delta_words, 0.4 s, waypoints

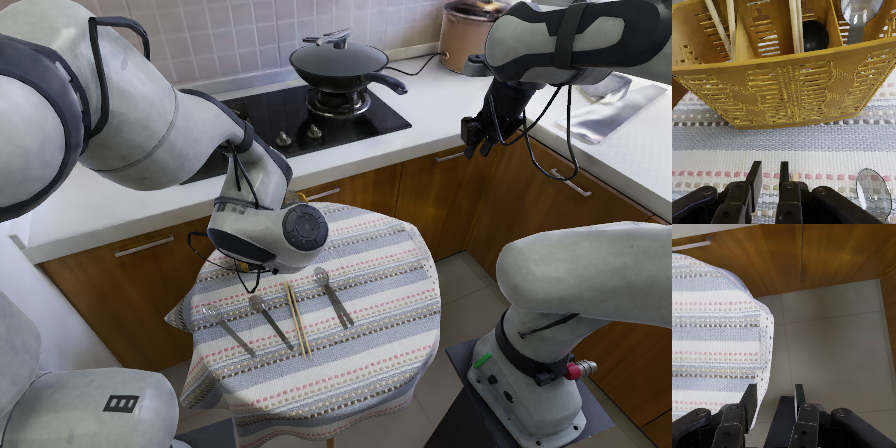R 301 487 669, -12 99 12, 95 8 31, 35. L -137 694 526, -26 85 46, 94 10 34, 18. Camera 791, 0 73 68, 100 0 0

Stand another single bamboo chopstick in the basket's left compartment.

R right 0 tipaway 0 close 1 L right 10 down 31 away 13 tipnear 11 cw 1 tipright 8 open 1
